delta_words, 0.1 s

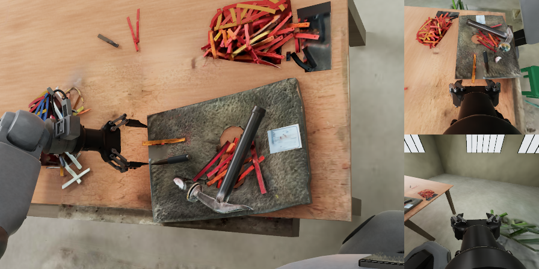R 428 620 126, -24 59 78, 95 -2 31, 90. L -612 860 192, 41 91 2, 9 -2 -100, 90. Camera 874, -46 86 20, 88 47 0

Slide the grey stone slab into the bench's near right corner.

L right 15 up 1 away 6 tipaway 1 cw 1 tipright 1 close 1
